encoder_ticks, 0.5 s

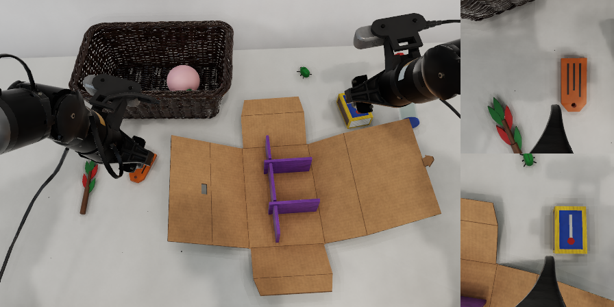R joints 15 102 -58 -4 22 6, 407 -207 111, 48 8 -87, 18 -98 0, 62. L joints -15 97 -49 1 27 6, 332 207 74, 28 -10 -96, -36 -93 -1, 47. Camera 6 11 625, 50 4 -86, -1 -100 -5
2220,3203,1388,2000,2299,2119,62,1878,3155,1489,2056,2355,2111,47

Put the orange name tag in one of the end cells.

2220,3203,1388,1999,2299,2120,62,1875,3247,1493,2066,2259,2099,46
